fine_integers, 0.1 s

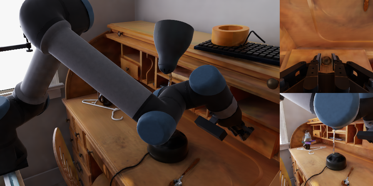R 659 -473 205, 64 0 -77, 0 100 0, 22. Camera 68 -836 622, 48 78 -41, 85 -52 0
65890,-47262,20510,-18,24471,-56,2208

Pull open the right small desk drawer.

66109,-47305,20511,-18,24451,-66,3609
